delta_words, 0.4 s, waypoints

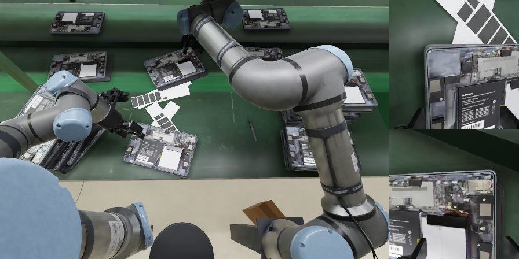R 2 709 722, -30 94 -14, 85 34 40, 88. L -215 703 288, 41 91 -11, 88 -42 -23, 88. Camera 767, 2 91 41, 100 -2 0

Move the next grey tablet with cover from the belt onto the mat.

R right 7 down 2 away 4 tipaway 0 L right 0
